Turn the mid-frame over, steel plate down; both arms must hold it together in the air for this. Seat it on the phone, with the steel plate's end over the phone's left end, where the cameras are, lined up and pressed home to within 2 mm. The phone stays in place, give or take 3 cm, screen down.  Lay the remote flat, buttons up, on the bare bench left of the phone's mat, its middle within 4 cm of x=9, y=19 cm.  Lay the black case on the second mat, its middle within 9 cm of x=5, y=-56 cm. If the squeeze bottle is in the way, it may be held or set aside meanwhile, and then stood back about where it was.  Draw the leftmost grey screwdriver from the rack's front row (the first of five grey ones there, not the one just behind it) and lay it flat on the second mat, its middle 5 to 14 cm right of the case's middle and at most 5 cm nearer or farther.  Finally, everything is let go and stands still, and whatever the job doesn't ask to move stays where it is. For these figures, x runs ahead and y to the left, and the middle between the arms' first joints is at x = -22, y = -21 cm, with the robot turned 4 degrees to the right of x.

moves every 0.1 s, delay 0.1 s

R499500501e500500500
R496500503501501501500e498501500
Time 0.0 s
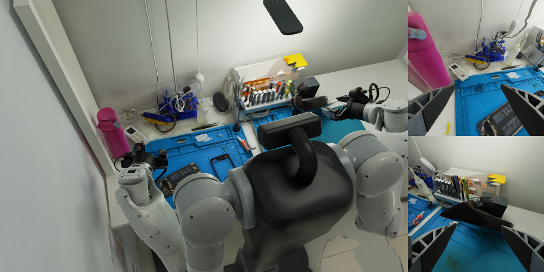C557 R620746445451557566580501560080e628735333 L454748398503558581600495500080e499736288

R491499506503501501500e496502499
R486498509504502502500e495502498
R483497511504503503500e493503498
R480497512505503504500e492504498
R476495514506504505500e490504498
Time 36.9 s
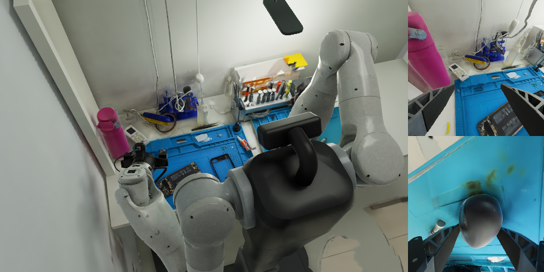C557 R593784421522592534403517517060e593649412 L454748398503558581600495500080e499736288

hold
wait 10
R501501499499500500515
R501501499499500500515
R501501499500500500513
hold
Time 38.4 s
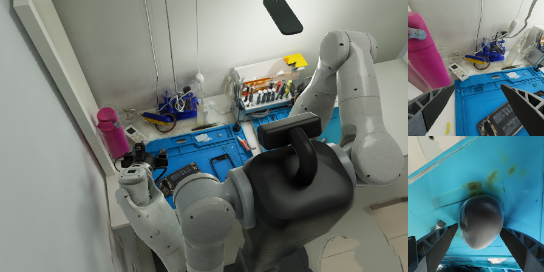C557 R593785421522592533403517517072e593649412 L454748398503558581600495500080e499736288

hold
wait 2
R499494500
R499488500
R499484500
R500483500
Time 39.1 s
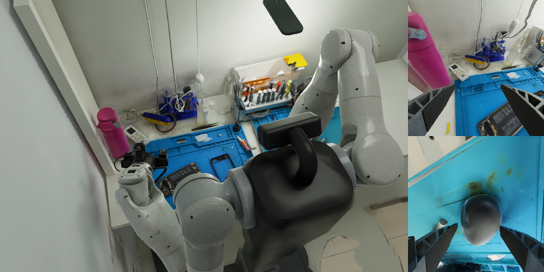C557 R592782420521592533403517516073e593647411 L454748398503558581600495500080e499736288

R500486501
R500486501
R500485501
R500484501
R501484501
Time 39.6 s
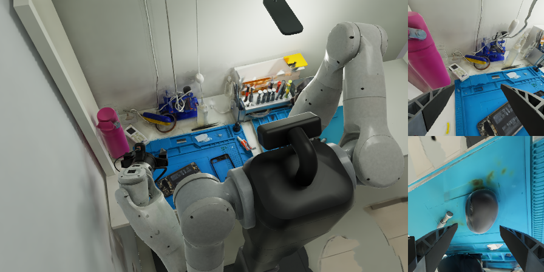C557 R592775420521592533403517516073e594640408 L454748398503558581600495500080e499736288

R501486500
R500485501
R500484501
R500484501
R500484500
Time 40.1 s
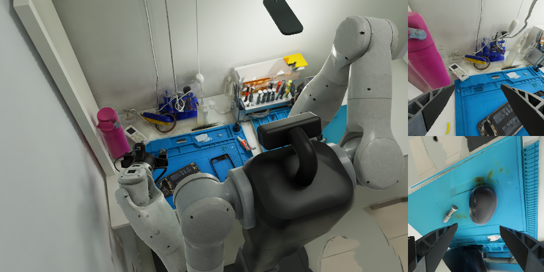C557 R592768419521592533403517516073e596633404 L454748398503558581600495500080e499736288

R500486501
R500492502
R500497501
hold
hold
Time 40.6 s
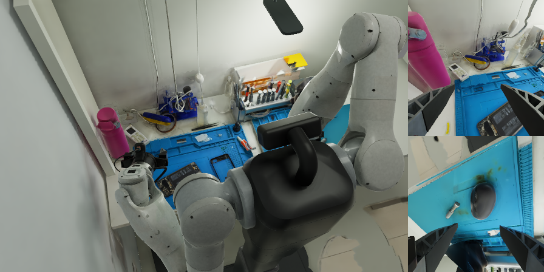C557 R592764420522592534403517516073e598629402 L454748398503558581600495500080e499736288

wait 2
R500500501499503501500e505501500
R498503502497509502500e514505503
R495507504495517503500e525512507
R491510502491525505500e536520509
R487509499485531508500e546526508
R483505498481535512500e553531504
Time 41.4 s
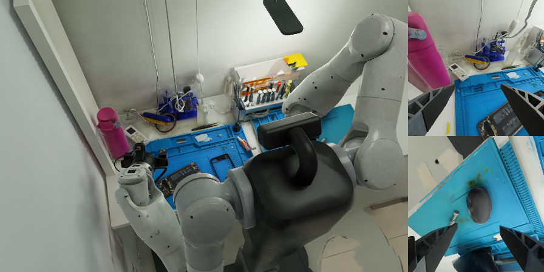C557 R590766419525596516410516541073e608634403 L454748398503558581600495500080e499736288

R480497499478538515500e558535498
R480488500475538519500e559539492
R483477506474537523500e558540485
R491468514475534526500e555539478
R501463521479530527500e548536474
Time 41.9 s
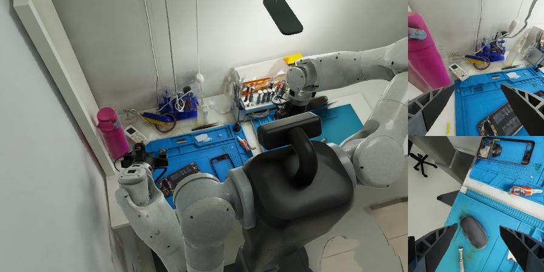C557 R579758419488594467444522580073e635651400 L454748398503558581600495500080e499736288

R513463522484526525500e541531472
R521466521489521522500e533525472
R522473517493516517500e524518477
R517485511496510510500e514511485
R508495504499504504500e506505494
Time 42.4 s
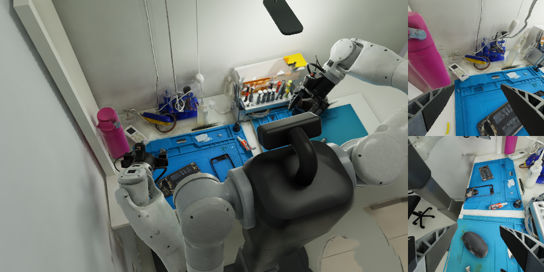C557 R585740428442571460466524591073e651663389 L454748398503558581600495500080e499736288

R502500500
hold
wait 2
L499500501e500500500
L498501504501499500500e499501502
L496501509502498500500e499502504
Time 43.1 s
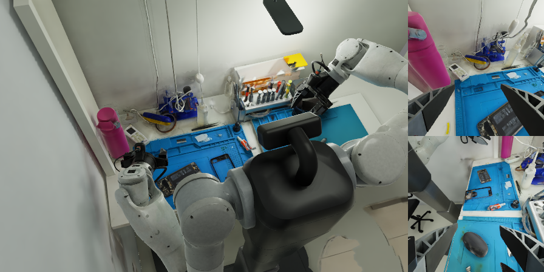C557 R586740429440570461468524592073e653664387 L454748398502558581600495500080e498736288

L495502513503497500500e498502506
L493502517503495500500e498503508
L492504519503494499500e497504510
L491504522504494499500e496504512
L490505524504493499500e496504513
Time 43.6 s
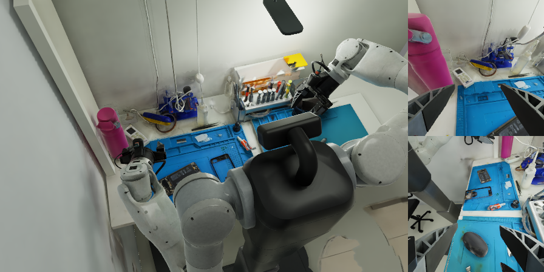C557 R586740429440570461468524592073e653664387 L450750406495554584599495509080e498737291

L490506526504492499500e495505514
L490508527503491499500e495504515
L491510526502490499500e495504516
L492511526502490498500e495504517
L493513524501490498500e495504517
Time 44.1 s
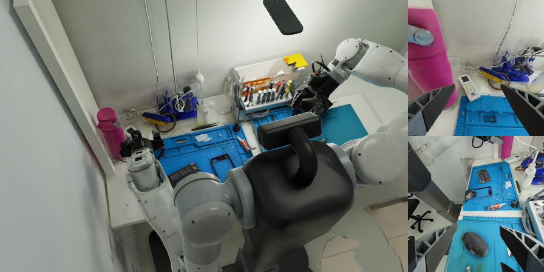C557 R586740429440570461468524592073e653664387 L444754418481549585596492526080e496739299

L493515522500490498500e494503518
L495517521499489498500e494503518
L496518518497489498500e494503519
L499519516496490498500e495502519
L499519513495490498500e495502518
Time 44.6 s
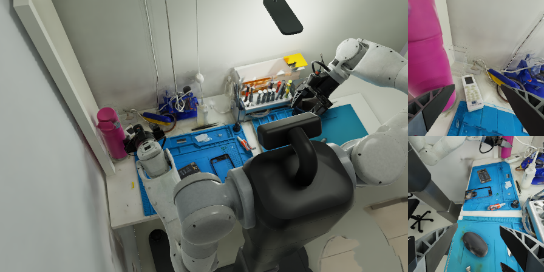C557 R586740429440570461468524592073e653664387 L440762428466552578588490546080e493741307

L501520510495490498500e495501517
L501518507494490499500e495500515
L502518504493491500500e495500515
L502516503494493500500e496500513
L503515500494493500500e496500512
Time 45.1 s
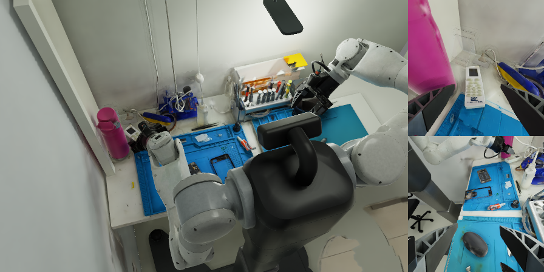C557 R586740429440570461468524592073e653664387 L440772430454561564578494562080e491741315

L502513498494493500500e496499511
L503510499494495501500e497499510
L501507499495496501500e498499508
L502505499497498500500e498500505
L501503500e499500503
